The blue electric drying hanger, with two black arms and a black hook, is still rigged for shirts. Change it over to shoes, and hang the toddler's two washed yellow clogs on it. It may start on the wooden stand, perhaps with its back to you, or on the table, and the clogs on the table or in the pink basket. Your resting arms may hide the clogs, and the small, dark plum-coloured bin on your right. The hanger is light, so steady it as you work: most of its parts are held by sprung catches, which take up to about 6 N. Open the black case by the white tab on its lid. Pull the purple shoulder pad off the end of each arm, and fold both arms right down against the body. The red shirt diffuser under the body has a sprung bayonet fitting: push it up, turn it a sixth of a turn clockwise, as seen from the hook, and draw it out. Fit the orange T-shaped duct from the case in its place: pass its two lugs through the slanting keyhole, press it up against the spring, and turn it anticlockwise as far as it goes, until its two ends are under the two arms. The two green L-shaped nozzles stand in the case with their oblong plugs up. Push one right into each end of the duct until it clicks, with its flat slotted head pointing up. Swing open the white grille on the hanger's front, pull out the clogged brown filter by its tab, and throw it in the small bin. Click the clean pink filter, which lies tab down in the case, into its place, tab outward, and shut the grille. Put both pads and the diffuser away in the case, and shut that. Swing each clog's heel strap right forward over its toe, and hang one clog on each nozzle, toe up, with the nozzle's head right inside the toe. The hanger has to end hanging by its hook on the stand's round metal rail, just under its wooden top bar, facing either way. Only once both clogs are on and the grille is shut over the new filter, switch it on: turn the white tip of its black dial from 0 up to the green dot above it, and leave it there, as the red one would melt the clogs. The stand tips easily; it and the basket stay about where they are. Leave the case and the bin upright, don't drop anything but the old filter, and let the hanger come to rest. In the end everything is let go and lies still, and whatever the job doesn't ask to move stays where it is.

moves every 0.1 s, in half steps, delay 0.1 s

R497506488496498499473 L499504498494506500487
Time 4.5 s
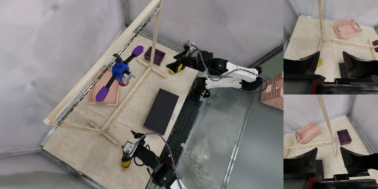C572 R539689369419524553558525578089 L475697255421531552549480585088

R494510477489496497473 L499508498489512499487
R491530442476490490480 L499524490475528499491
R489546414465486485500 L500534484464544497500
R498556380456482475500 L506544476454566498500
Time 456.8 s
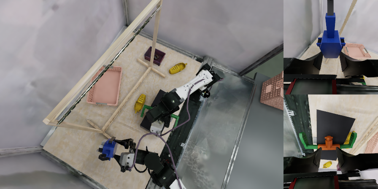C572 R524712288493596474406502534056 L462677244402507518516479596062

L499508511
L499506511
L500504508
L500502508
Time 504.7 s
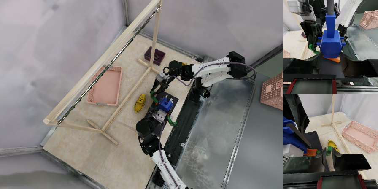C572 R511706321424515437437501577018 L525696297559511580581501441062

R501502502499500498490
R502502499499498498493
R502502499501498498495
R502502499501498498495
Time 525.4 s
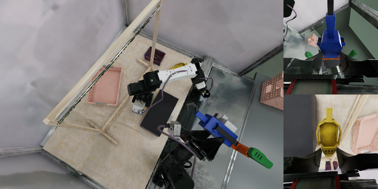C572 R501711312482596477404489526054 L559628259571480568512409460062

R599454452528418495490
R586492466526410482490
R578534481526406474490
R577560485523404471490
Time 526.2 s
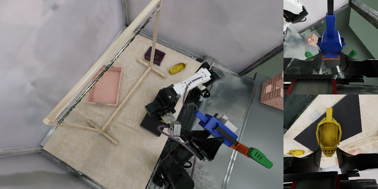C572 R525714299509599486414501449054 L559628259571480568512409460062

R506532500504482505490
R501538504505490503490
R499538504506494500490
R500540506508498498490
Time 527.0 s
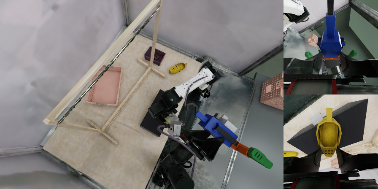C572 R525719298506599484418496443054 L559628258571480568512409460062

R509518510509500495490
R509514510509500495490
R509514510509500495490
R509514510507502494490
R509514510507502494490
R509514510509502494490
R509514510509502494490
R509514510509502494490
R509514510509502494490
R509514510507500494490
R509514510507500496490
R509512510507500496490
R509512510507500496490
R506512509507500496490
R506512509507500496490
R506512509507500496490
R506512509507500496490
R506512509507500496490
R506512509507500496490
R506510509507502496490
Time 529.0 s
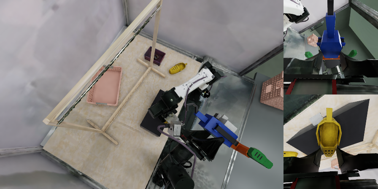C572 R525719298506599484418496442054 L559628258571480568512409460062

R506510509505502496490
R504508507503502495490
R504508505
R501504504
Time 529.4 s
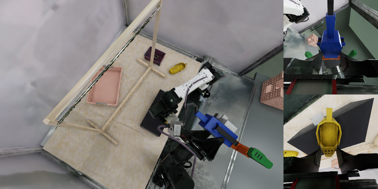C572 R525720299507599486419497442054 L559628258571480568512409460062

R501504504
R501504504
R501504502
R501504502
R501504502
R501504502
R501504502
R501504502
R501504502
R501504502501502498521
R499504502501502498521
R498504501502502499520
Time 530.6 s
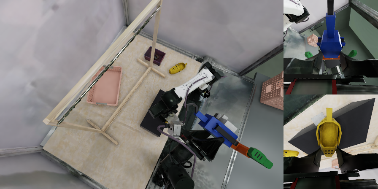C572 R526720299507599487418498442071 L559628258571480568512409460062

R498504501
R498504499
R496504501
R496504501
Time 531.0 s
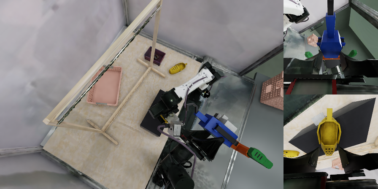C572 R526720299508599487418499443073 L559628258571480568512409460062

R495490504
R491478506
R493450506501502504500
R492424502501500510500
R500430492499496527467
R510446485498494540467
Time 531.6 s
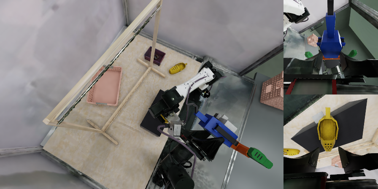C572 R525713299504599486418495443065 L559628258571480568512409460062

R522462475494494555475
R519456462486494572500
R511456456476500579500
R503460451468504579500
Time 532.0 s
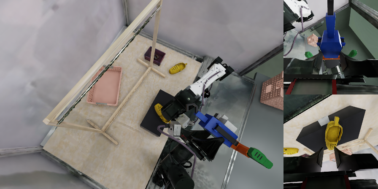C572 R535711297485598487426480436041 L559628258571480568512409460062

R502470448460510575500
R503474443454512575500
R505474436447514570500
R505472434440516568500
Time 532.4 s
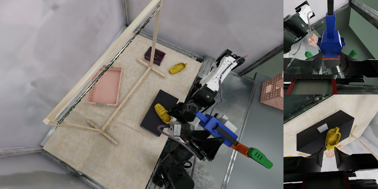C572 R543714292459588475437453438041 L559628258571480568512409460062

R501470435432518562500
R500468438428518557500
R493464444433518549500
R490456447435518543500
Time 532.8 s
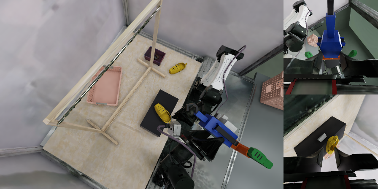C572 R548719287443573461448432449041 L559628258571480568512409460062

R484448457445516534500
R484448465452514528500
R483446476460512521500
R485450481467510517500
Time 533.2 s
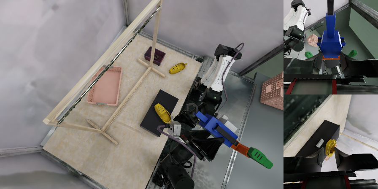C572 R548719282434558452456418463041 L559628258571480568512409460062

R486456487475510513500
R489460489478508512500
R491462488480506510500
R490462486482504509500
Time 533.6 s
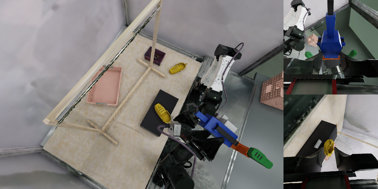C572 R548718282432555452457417466041 L559628258571480568512409460062

R490464486482504509500
R489464489482504509500
R489464489482504509500
R491464488482504509500
R490464486482504509500
R490464486482504509500
R491464488482504509500
R489464489482504509500
R491464488482504509500
R491464488482504509500
R491464488482504509500
R490464486482504509500
R490464486482504509500
R491466488484504509500
R491468490484504509500
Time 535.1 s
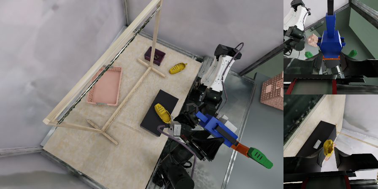C572 R548717281432554451457416467041 L559628258571480568512409460062

R491470490485504506500
R491470490485504506500
R492470492485504506500
R492470492485504506500
R492470492485504506500
R492470492485504506500
R492470492485504506500
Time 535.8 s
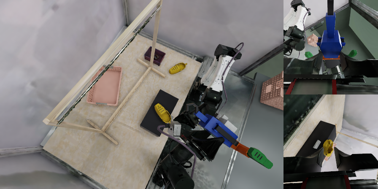C572 R547717281431553451458415468041 L559628258571480568512409460062

R492472492487504506500
R494478493489504505500
R496486495493502504500
R497490497
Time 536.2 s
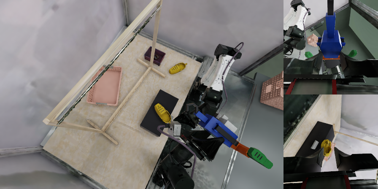C572 R547714280430550449459413472041 L559628258571480568512409460062

R497492497
R498494499
R498496499
hold
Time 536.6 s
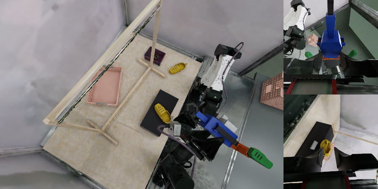C572 R547713280429549449459413473041 L559628258571480568512409460062

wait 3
R497504497
R495512497502500499500
R488520493
R483530490
R473542485508500498500
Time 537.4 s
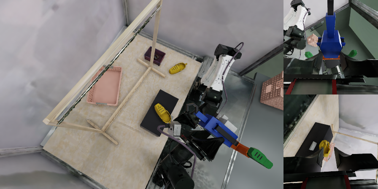C572 R546713279429547448460412475041 L559628258571480568512409460062

R469546484508498498500
R477542484508496498500
R481536484506494498500
R487532483506492498500
